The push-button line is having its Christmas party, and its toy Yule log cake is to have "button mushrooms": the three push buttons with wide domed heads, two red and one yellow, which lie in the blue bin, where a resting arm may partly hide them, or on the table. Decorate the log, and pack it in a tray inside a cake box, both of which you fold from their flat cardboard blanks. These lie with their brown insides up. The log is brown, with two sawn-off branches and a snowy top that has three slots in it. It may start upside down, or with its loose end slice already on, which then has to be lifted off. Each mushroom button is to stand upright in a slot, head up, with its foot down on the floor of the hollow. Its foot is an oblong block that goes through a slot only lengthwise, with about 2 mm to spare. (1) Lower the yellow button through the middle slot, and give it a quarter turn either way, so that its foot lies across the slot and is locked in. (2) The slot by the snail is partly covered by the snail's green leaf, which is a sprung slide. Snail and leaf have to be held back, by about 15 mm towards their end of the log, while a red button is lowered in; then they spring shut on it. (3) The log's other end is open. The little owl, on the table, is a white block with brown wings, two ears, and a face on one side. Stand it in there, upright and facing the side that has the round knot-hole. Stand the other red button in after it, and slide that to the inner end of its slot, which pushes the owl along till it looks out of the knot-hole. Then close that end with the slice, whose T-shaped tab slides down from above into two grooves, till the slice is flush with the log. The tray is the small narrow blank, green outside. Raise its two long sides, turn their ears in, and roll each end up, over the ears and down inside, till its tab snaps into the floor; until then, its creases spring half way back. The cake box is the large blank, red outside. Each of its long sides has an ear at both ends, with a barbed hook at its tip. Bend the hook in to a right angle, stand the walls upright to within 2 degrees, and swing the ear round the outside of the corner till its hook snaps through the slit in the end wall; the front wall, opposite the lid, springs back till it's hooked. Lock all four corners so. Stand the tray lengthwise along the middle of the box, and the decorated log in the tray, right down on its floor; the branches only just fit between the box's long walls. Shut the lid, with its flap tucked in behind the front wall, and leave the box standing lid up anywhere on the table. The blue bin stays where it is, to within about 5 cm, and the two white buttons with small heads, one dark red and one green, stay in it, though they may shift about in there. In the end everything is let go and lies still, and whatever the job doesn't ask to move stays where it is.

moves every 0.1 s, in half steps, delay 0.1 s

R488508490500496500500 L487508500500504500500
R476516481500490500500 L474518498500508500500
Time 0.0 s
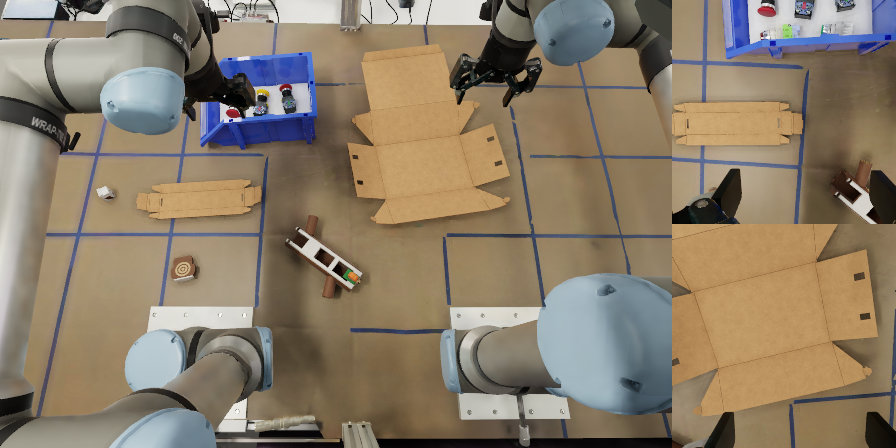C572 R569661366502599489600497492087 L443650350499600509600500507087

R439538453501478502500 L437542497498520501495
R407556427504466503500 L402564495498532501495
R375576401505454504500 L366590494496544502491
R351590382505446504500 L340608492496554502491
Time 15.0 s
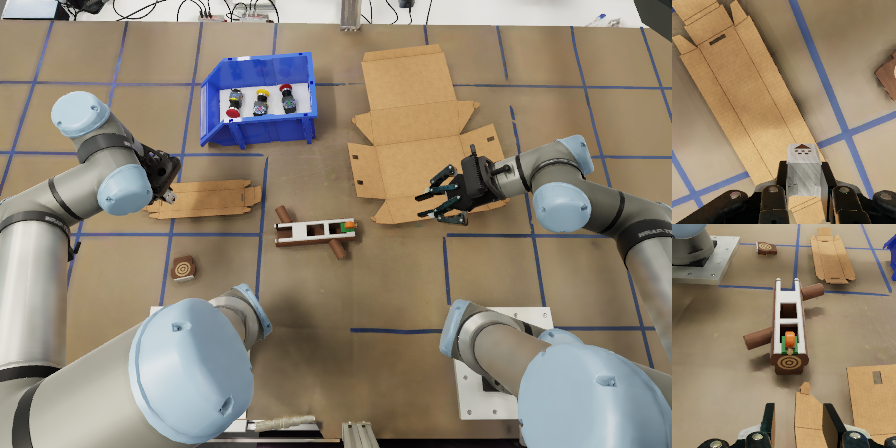C572 R544698325424564493491500600036 L404704332500600500451500413024

L745500436500610500490
L742500435500610500490
L740500436500608500490
L716508442500602500490
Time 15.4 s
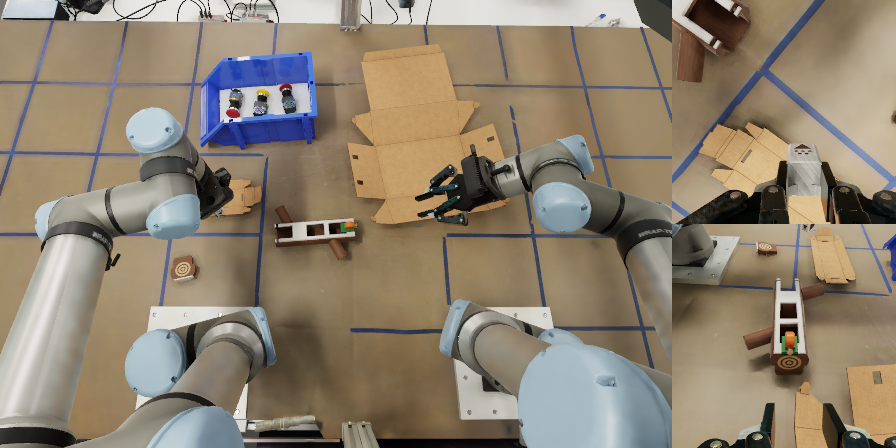C572 R544698325424564493491500600036 L434704325500600499418500443024

L694514447500596500490
L653538460500578500490
L619558469500564500490
L580560480503546501490
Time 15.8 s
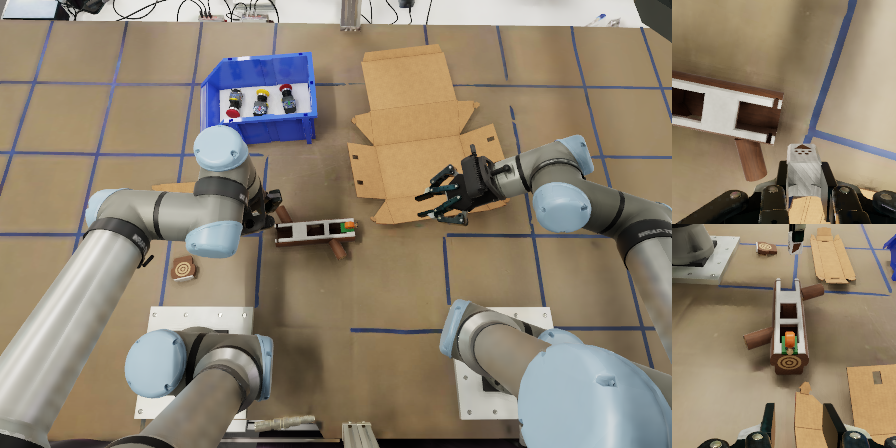C572 R544698325424564493491500600036 L456707320500600499403500477024

L551560484500532500490
L528542492500520500490
L513526495500512500490
L506514499
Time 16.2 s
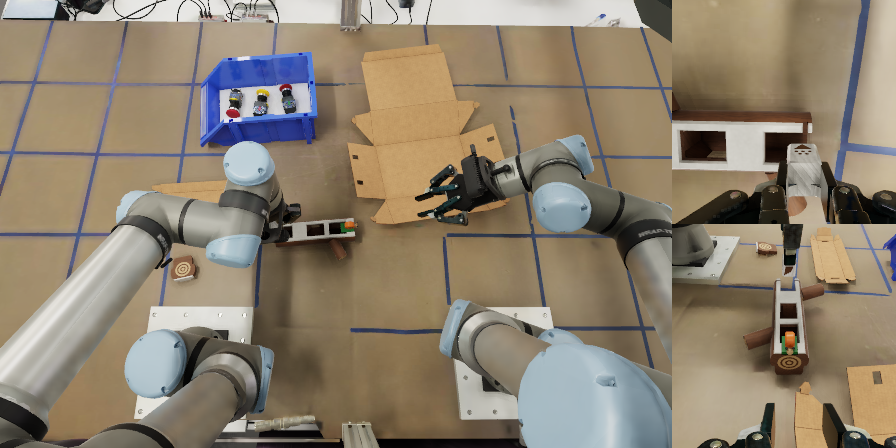C572 R544698325424564493491500600036 L462713318500600499401500490024

L503506501
hold
hold
hold
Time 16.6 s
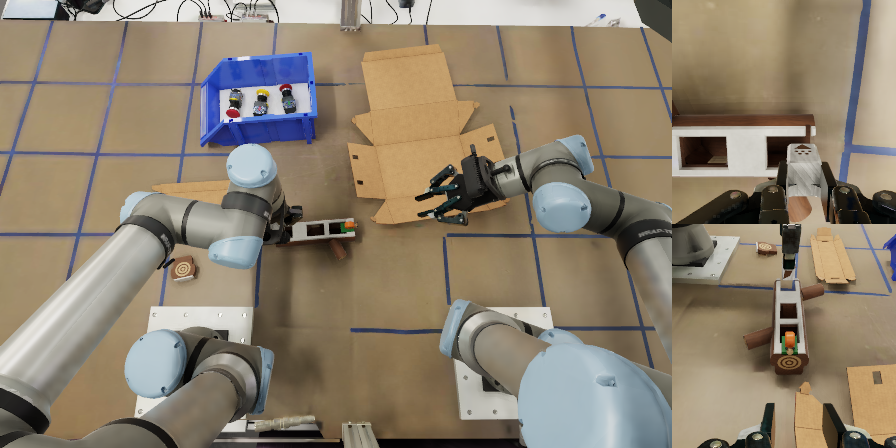C572 R544698325424564493491500600036 L462714318500600499400500491024

hold
L499502498
L499506498
L499508498501498502490
L499510498
L499512498
L499512498
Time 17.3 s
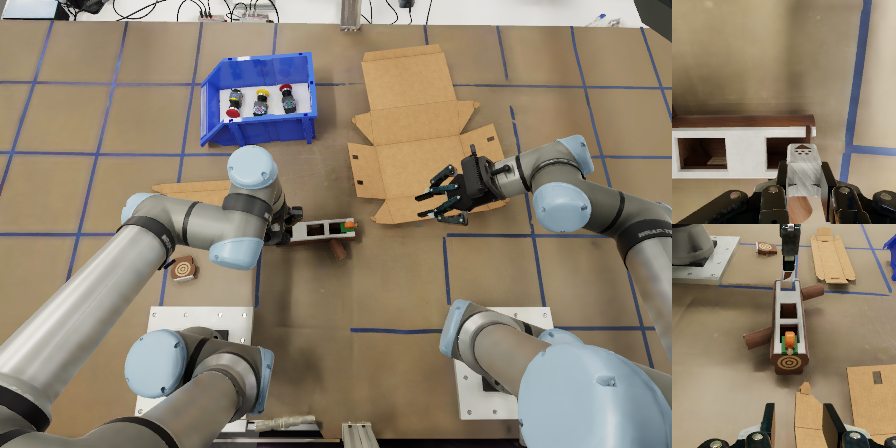C572 R544698325424564493491500600036 L462715318500600500400500491024

L499512498
L499510498
L499510498
L500508500
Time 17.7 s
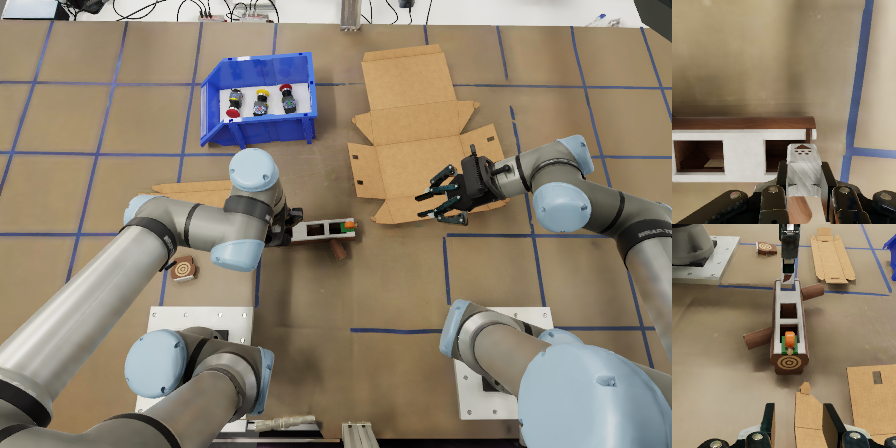C572 R544698325424564493491500600036 L462717317499600500400499491024

L500508500
L500508500
L500508500
L498508501
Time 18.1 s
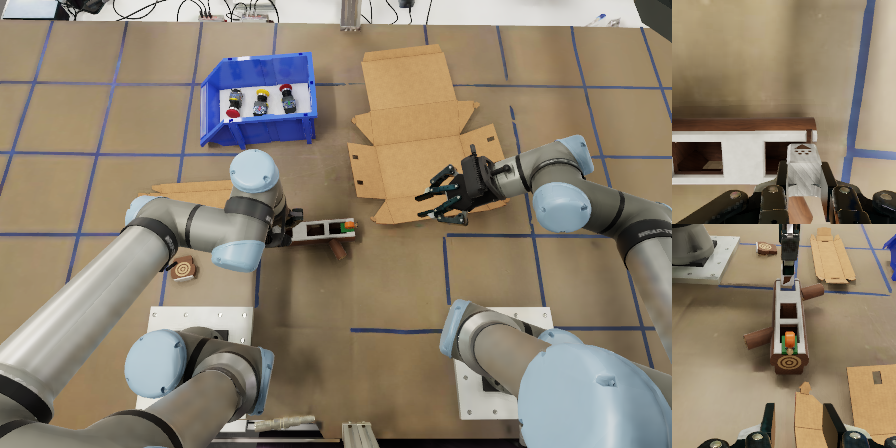C572 R544698325424564493491500600036 L462718317499600500400499491024

L498508501
L498508501
L498508501
L500508500
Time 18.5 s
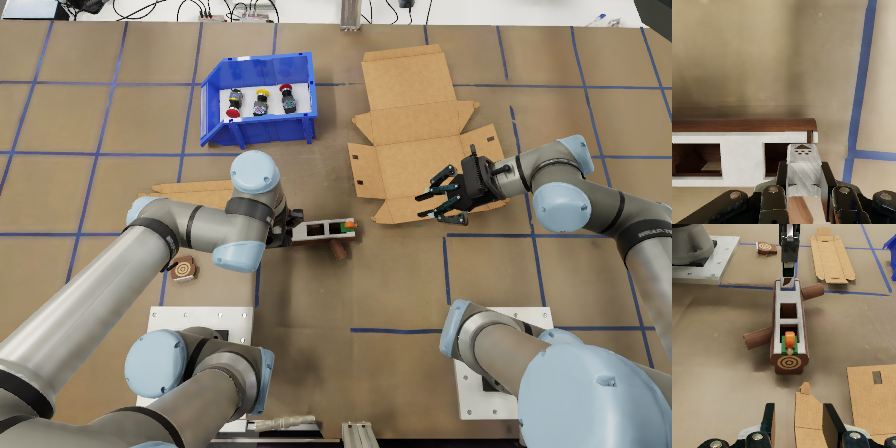C572 R544698325424564493491500600036 L462719318499600500400499491024

L499506498
L499504498
hold
hold
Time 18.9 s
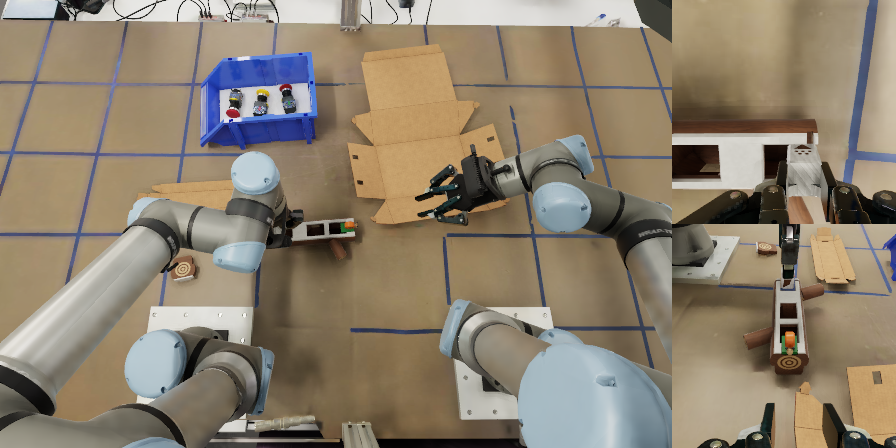C572 R544698325424564493491500600036 L462719317499600500400499491024

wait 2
L498504501
L498510501
L498520501
L500530500
L500538500
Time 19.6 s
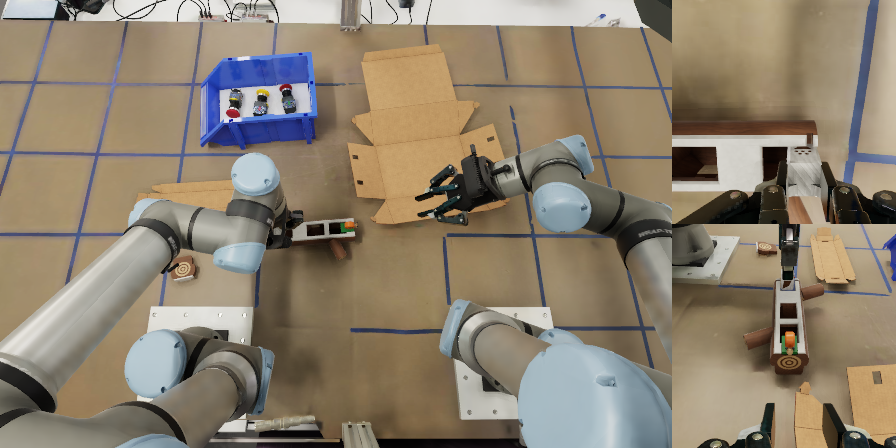C572 R544698325424564493491500600036 L462721317499600500400499490024

L500542500
L500542500
L500542500
L501536502
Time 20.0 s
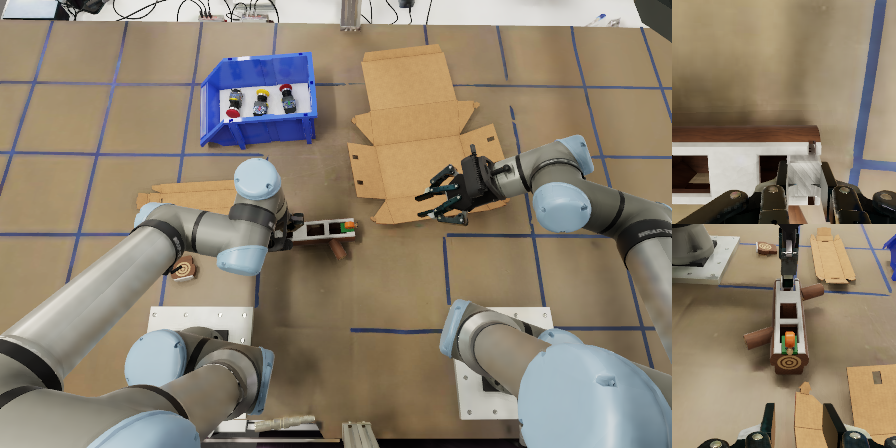C572 R544698325424564493491500600036 L462726317499600500400499491024

L501530502
L500522500
L500516500
L500510500
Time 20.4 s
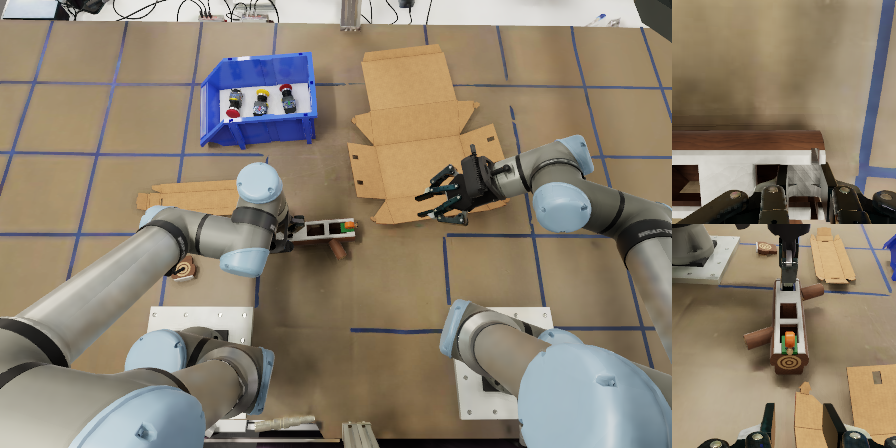C572 R544698325424564493491500600036 L462729317499600500400499490024

L500506500
hold
hold
hold
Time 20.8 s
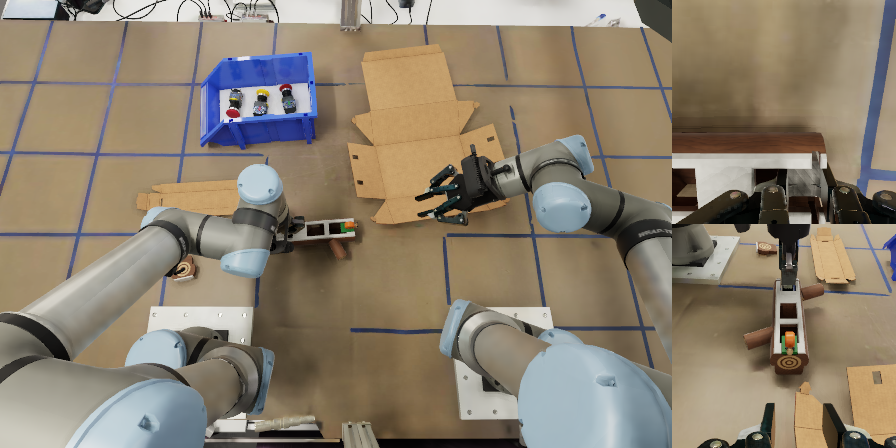C572 R544698325424564493491500600036 L462730317499600500400499490024

hold
L500500500499500498514
L500500500499500498507
L500500500499500498507
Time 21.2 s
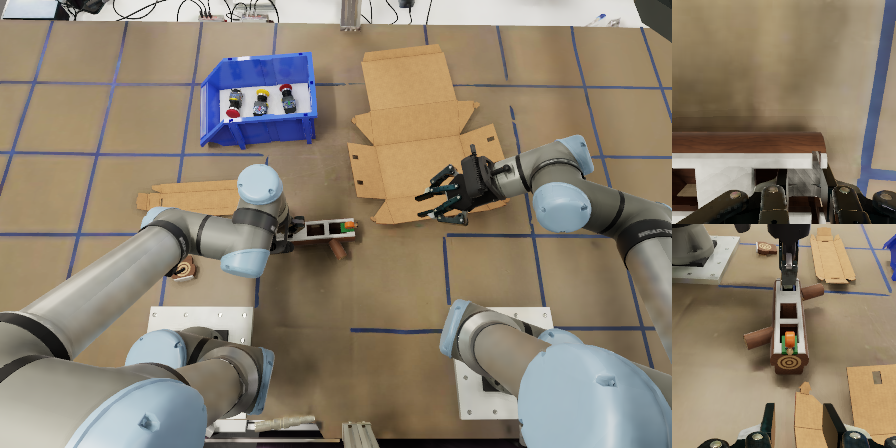C572 R544698325424564493491500600036 L462730318500600500400500490024

L500500500500500500507
L500484500500500500506
L500470500
L500424500
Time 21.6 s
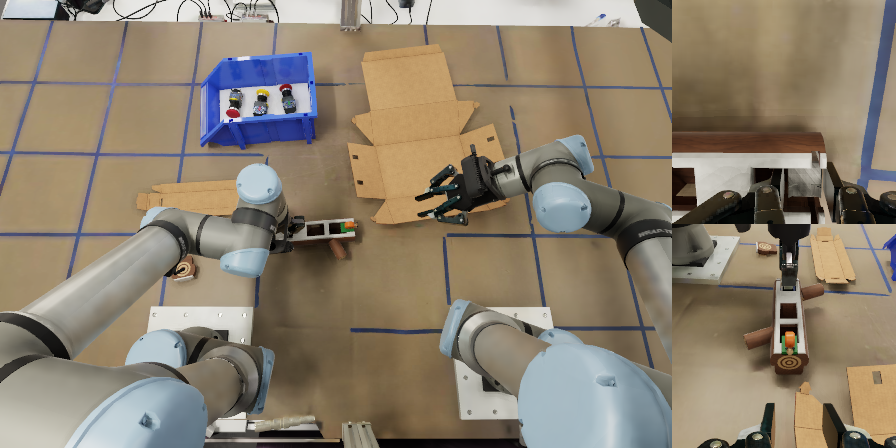C572 R544698325424564493491500600036 L462730317500600499400500490030

L501382502
L496340514507506501500
L492310523513512502500
L477328560515514503500
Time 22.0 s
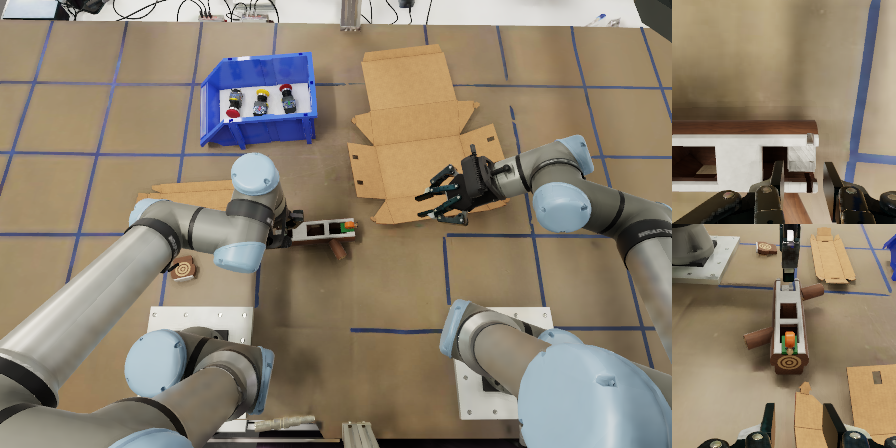C572 R544698325424564493491500600036 L462715318500600501400500491030

L465354591516516505500
L449400634514514504505
L437436667511510503505
L428464692508508502508
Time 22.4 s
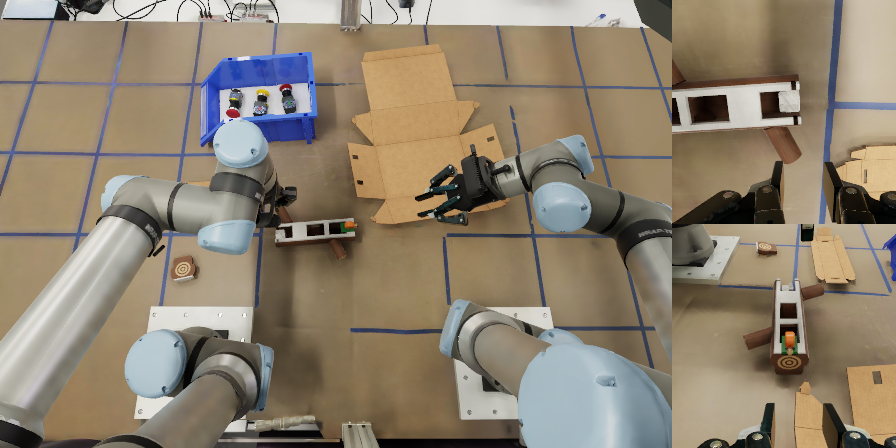C572 R544698325424564493491500600036 L458699330498600507400498497030

L421482709506508503508
L418490718506506503509
L417496723506506503506
L415498724506506503508
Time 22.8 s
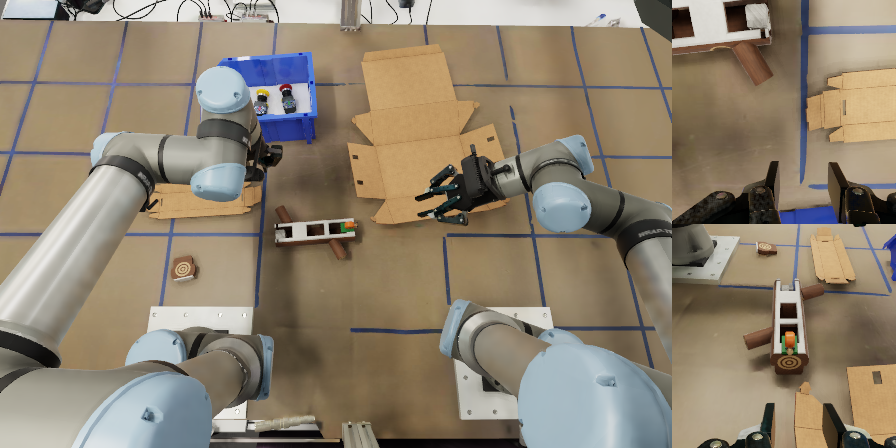C572 R544698325424564493491500600036 L449697355497600509400497500038

L415498724506506503506
L415500724506506503508
L415500724505506502506
L419504715505508502508
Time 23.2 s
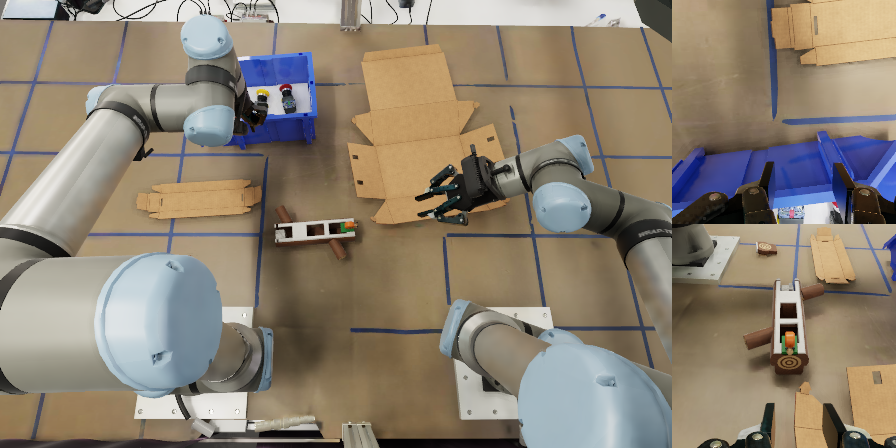C572 R544698325424564493491500600036 L439697382496599512400496503045

L422508707505508502506
L434530678508510502505
L442550655511512503500
L458570613512512505500
